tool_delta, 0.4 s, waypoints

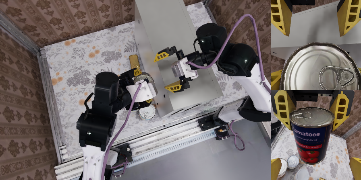R 93 562 198, -88 42 -23, -41 -40 82, 93. L 27 565 160, 65 53 54, 41 34 -84, 74. Camera 1006, 0 97 24, 100 0 0

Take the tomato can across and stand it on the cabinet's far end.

R500500500500500500500 L514499489504506505459
